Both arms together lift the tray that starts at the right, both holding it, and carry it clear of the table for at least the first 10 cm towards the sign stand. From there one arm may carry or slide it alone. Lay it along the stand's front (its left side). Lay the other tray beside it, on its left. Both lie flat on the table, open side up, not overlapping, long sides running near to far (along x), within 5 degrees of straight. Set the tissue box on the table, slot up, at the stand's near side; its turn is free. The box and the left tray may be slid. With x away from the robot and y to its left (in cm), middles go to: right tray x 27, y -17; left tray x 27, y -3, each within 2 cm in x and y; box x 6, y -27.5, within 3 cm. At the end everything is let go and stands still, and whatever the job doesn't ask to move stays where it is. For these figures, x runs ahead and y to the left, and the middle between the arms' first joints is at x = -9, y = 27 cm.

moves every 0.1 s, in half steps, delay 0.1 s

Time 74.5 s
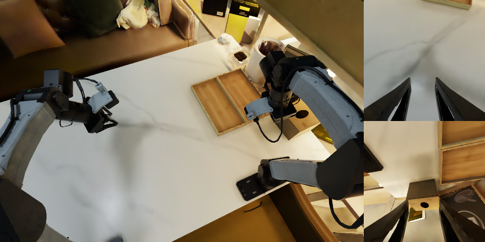C562 R583647329533594507479500598054 L440645325545584531559498420044

hold
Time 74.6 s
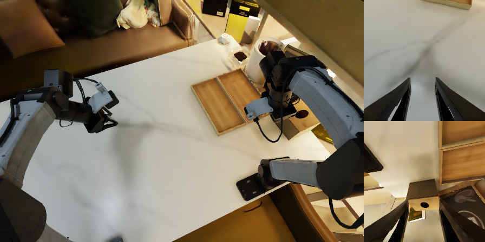C562 R583647329533594507479500598054 L440645325545584531559498420044

done
